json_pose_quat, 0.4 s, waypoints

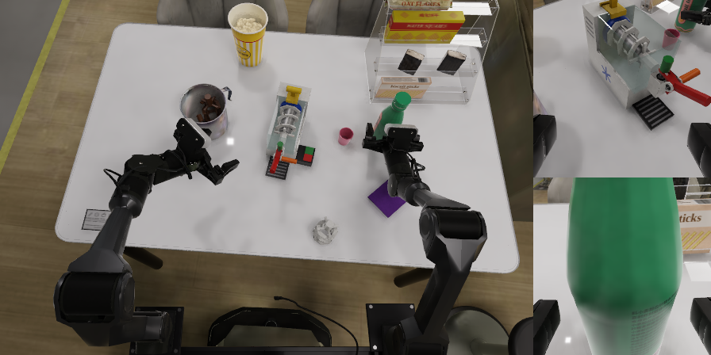R 557 -286 70, 94 1 -33, 0 -100 -1, 89. L 399 167 201, 58 -62 -53, -73 -69 0, 89. Camera 13 40 978, 38 1 -92, 6 -100 1
{"right": {"position": [0.557, -0.286, 0.070], "rotation": [0.005, -0.816, 0.003, -0.578], "gripper": 0.089}, "left": {"position": [0.399, 0.167, 0.201], "rotation": [0.191, 0.803, -0.346, 0.445], "gripper": 0.089}}

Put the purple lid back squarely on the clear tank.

{"right": {"position": [0.452, -0.294, 0.058], "rotation": [-0.001, -0.870, 0.009, -0.494], "gripper": 0.087}, "left": {"rotation": [0.192, 0.804, -0.345, 0.444], "gripper": 0.090}}
